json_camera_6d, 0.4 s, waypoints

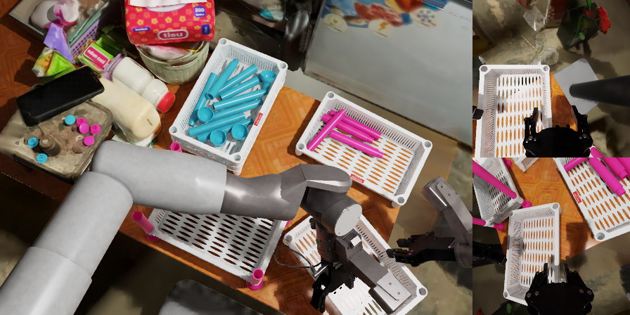R 335 188 933, -54 15 83, 73 -40 55, 33. L 192 267 876, 15 76 64, -79 47 -38, 70. Camera 1018, 0 -34 -94
{"right": {"position": [0.335, 0.188, 0.933], "rotation": [-0.418, -0.903, -0.103, 0.733, -0.402, 0.548], "gripper": 0.033}, "left": {"position": [0.192, 0.267, 0.876], "rotation": [0.590, 0.448, -0.671, -0.794, 0.475, -0.381], "gripper": 0.070}}

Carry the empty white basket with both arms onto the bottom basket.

{"right": {"position": [0.335, 0.188, 0.933], "rotation": [-0.418, -0.902, -0.102, 0.734, -0.402, 0.548], "gripper": 0.034}, "left": {"position": [0.170, 0.230, 0.916], "rotation": [0.617, 0.578, -0.535, -0.785, 0.499, -0.366], "gripper": 0.070}}
